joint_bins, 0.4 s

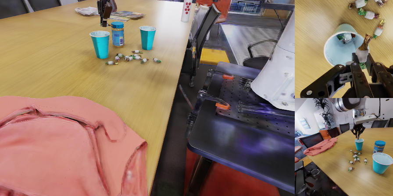R joints -6 41 -4 -87 13 131 -73, 720 -91 171, 8 11 -99, -82 57 0, 18. Camera 189 584 378, 31 -74 -60, -90 -43 5

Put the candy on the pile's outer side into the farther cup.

127 137 129 140 130 126 131 2
